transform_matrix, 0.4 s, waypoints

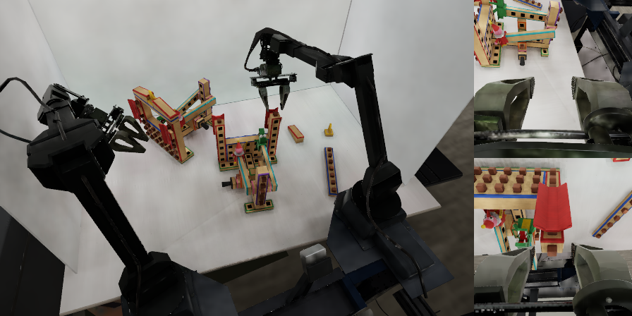R 413 -204 227, -50 11 -86, -20 -98 0, 44. L 327 235 312, -38 -69 -62, -92 30 24, 44. Camera -220 190 828, 60 -24 -76, -38 -92 -1
right matrix: 0.844 -0.202 -0.498 0.413 -0.172 -0.979 0.106 -0.204 -0.509 -0.004 -0.861 0.227; gripper: 0.044
left matrix: -0.025 -0.924 -0.382 0.327 -0.661 0.302 -0.687 0.235 0.750 0.236 -0.618 0.312; gripper: 0.044

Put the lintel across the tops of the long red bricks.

right matrix: 0.894 -0.340 -0.293 0.419 -0.313 -0.940 0.138 -0.291 -0.322 -0.032 -0.946 0.243; gripper: 0.049
left matrix: -0.024 -0.924 -0.383 0.327 -0.661 0.301 -0.687 0.235 0.750 0.237 -0.618 0.312
